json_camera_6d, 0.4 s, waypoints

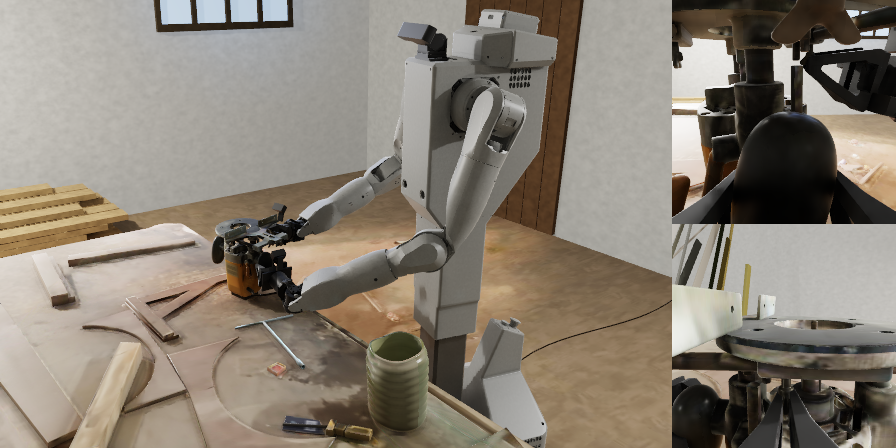R -259 34 2173, -56 4 -83, -81 -21 54, 4. L -231 134 2096, -51 -45 73, 85 -18 49, 51. Camera 990, 0 -94 -34
{"right": {"position": [-0.259, 0.034, 2.173], "rotation": [0.154, -0.976, -0.153, -0.813, -0.213, 0.542], "gripper": 0.004}, "left": {"position": [-0.231, 0.134, 2.096], "rotation": [0.088, -0.873, -0.480, 0.854, -0.182, 0.487], "gripper": 0.051}}

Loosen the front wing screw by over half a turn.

{"right": {"position": [-0.256, 0.036, 2.173], "rotation": [0.205, -0.962, -0.181, -0.603, -0.270, 0.751], "gripper": 0.000}, "left": {"position": [-0.228, 0.136, 2.096], "rotation": [0.086, -0.875, -0.477, 0.862, -0.175, 0.476], "gripper": 0.011}}
